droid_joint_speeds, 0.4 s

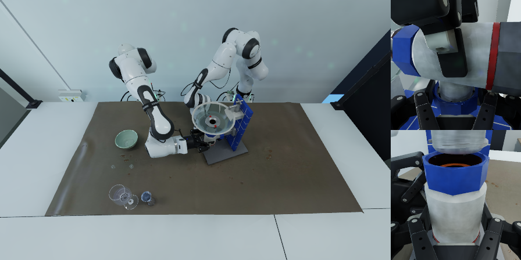R joints 6 42 19 -86 73 104 -124, 566 74 147, -34 92 -18, 94 35 0, 66. L joints -55 28 -3 -125 111 78 -64, 557 124 161, 86 40 32, 29 14 -95, 64. Camera 1044 -33 878, -59 3 -81, 2 100 2

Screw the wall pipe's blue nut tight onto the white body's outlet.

[0.00, 0.00, 0.00, 0.00, 0.00, 0.00, 0.00, 0.70, 0.00, 0.00, 0.00, 0.00, 0.00, 0.01, -0.01, 0.06]
